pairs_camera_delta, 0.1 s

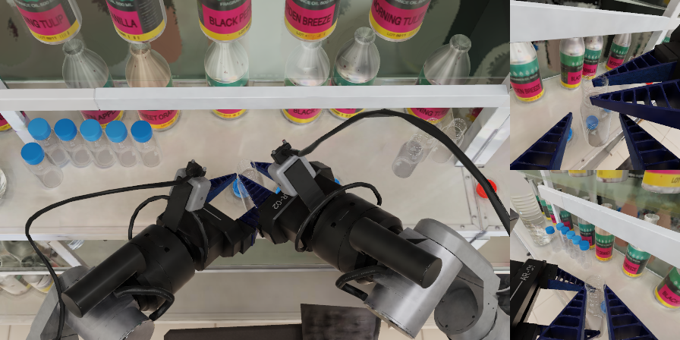R -7 3 875, -69 -43 58, 67 -69 29, 23. L -9 27 912, 64 -54 55, 77 48 -42, 63. Camera 1013, 0 -38 -93

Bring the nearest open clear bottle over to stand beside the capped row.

R: position x=-5 y=-2 z=-4 rotation rx=+0.2 ry=-0.2 rz=-0.6 grip=-23 | L: position x=+0 y=-1 z=+2 rotation rx=+0.0 ry=+0.0 rz=+0.2 grip=-1
